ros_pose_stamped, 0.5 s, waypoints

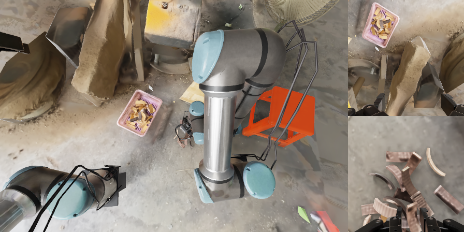R 273 -173 -401, -11 -5 -99, 81 57 -12, 31. L 375 366 239, 50 -2 -87, 0 100 -2, 88. Camera 80 -1 566, 29 -7 -96, -9 -100 4
right_pose: {position: {x: 0.2734, y: -0.1733, z: -0.4012}, orientation: {x: -0.460, y: -0.886, z: 0.047, w: 0.040}}
right_gripper: {position: 0.0314}
left_pose: {position: {x: 0.3752, y: 0.3659, z: 0.2390}, orientation: {x: 0.000, y: 0.966, z: -0.008, w: 0.257}}
left_gripper: {position: 0.0876}

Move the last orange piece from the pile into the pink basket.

right_pose: {position: {x: 0.2673, y: -0.2573, z: -0.4147}, orientation: {x: -0.334, y: -0.929, z: -0.111, w: 0.116}}
right_gripper: {position: 0.0312}
